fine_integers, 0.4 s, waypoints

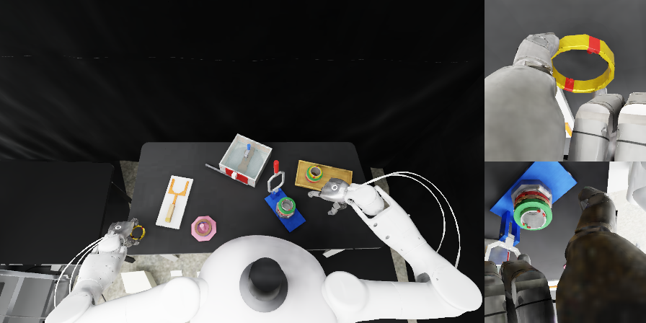R 345 -272 238, 1 0 -100, -74 -67 0, 85, tips -53 -54 197, -50 -152 196, -18 -80 94, 2 -80 88, 23 -81 82. L 256 541 61, 0 0 -100, 95 31 0, 61, tips -47 67 197, -47 140 198, -17 77 97, 3 78 91, 24 78 85. Camera 8 50 1295, 45 1 -90, 0 -100 -1
34543,-27164,23758,-28672,12810,-78,8489,-5268,-5366,19669,-4954,-15219,19594,-1831,-7971,9398,183,-8043,8774,2308,-8084,8174,25621,54107,6084,-18475,-25391,-37,6090,-4722,6687,19729,-4715,14049,19797,-1715,7732,9740,263,7759,9150,2398,7845,8492

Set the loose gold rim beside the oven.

34533,-27158,23749,-28661,12822,-59,8613,-5239,-5456,19688,-4929,-15156,19606,-1831,-7971,9398,183,-8043,8774,2305,-8090,8168,34693,44119,6264,-23787,-20626,-117,5562,-4730,6669,19731,-4716,14050,19797,-1715,7732,9740,260,7765,9143,2400,7842,8495
